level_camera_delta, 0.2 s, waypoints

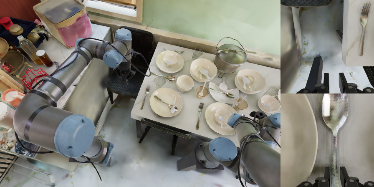R 670 1026 287, 3 100 9, 95 0 -31, 20. L -94 816 557, -4 99 -13, 95 0 -31, 19. Camera 1049, 0 87 49, 100 0 0

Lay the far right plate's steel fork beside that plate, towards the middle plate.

R500475501500499500508 L500500500500500500501
